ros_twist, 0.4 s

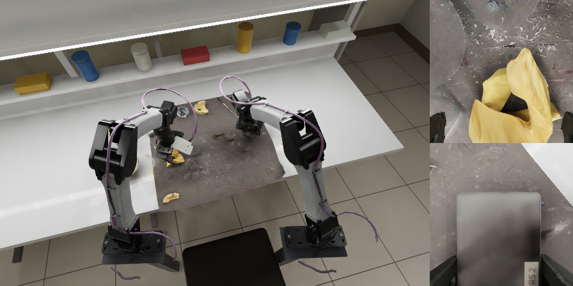R 459 -143 38, 32 -21 -92, -44 -90 5, 55. L 345 191 41, -4 -11 -99, -95 32 1, 81. Camera -146 23 908, 52 0 -85, -3 -100 -1

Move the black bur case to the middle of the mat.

right_twist: {linear: {x: -0.018, y: 0.064, z: 0.034}, angular: {x: 0.00, y: 0.01, z: 0.68}}
right_gripper: {position: 0.040}
left_twist: {linear: {x: -0.001, y: 0.001, z: -0.001}, angular: {x: 0.00, y: 0.00, z: 0.00}}
left_gripper: {position: 0.080}
